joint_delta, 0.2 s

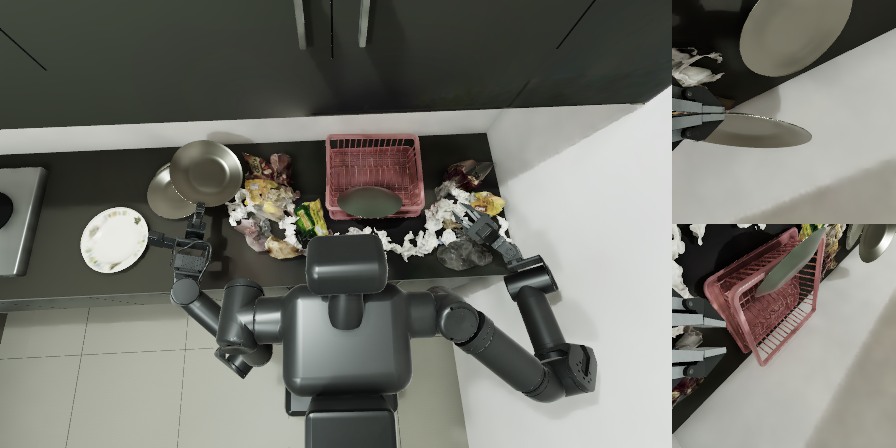R joints 67 -50 -41 -118 -24 -17 26, 334 -393 210, 80 49 -34, 59 -66 46, 22. L joints 17 2 54 -118 89 55 13, 384 469 175, 97 2 -26, 24 -43 87, 2. Camera -28 18 1238, 30 -1 -95, -3 -100 0

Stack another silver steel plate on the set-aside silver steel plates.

R500500500500500500500499 L488570519611651458625498
